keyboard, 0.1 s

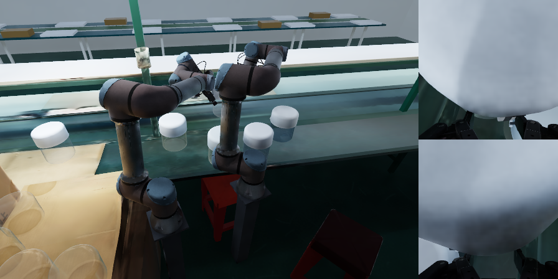R 181 661 1281, -28 92 -28, -36 17 92, 61. L 24 655 1211, 50 86 10, 37 -10 -92, 60. Camera 969, 0 61 79, 100 0 0

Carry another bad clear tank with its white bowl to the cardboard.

R> x1
